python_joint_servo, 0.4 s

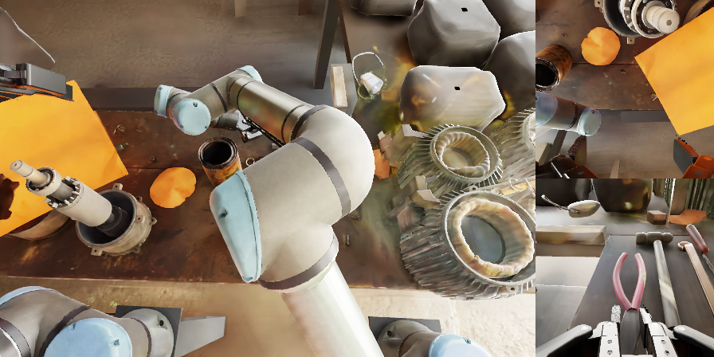R joints 126 -37 64 -86 -139 -45, 591 33 40, 15 -82 -55, -99 -14 -6, 22. L joints 73 -125 112 -105 -81 -14, 381 373 417, 48 2 -88, 0 100 3, 87. Camera 81 -8 755, 43 4 -90, 4 -100 -3
right.servo_j([2.197, -0.648, 1.123, -1.495, -2.429, -0.792])
right.gripper.move(0.022)
left.servo_j([1.276, -2.190, 1.957, -1.825, -1.415, -0.241])
left.gripper.move(0.087)

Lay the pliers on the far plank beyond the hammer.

right.servo_j([2.198, -0.612, 1.116, -1.514, -2.426, -0.783])
right.gripper.move(0.000)
